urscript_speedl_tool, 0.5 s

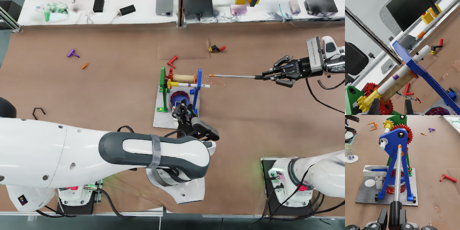R 368 617 381, -83 55 9, 7 -5 100, 16. L 40 628 259, 3 30 95, 71 66 -23, 31. Camera 930, -3 94 33, 100 3 0

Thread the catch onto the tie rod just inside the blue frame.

speedl(in_tool([0.000, 0.000, 0.001, 0.00, 0.00, 0.00]), a=5) # right
rq_move(254) # right
speedl(in_tool([0.000, 0.000, 0.000, 0.00, 0.00, 0.00]), a=5) # left
rq_move(165) # left
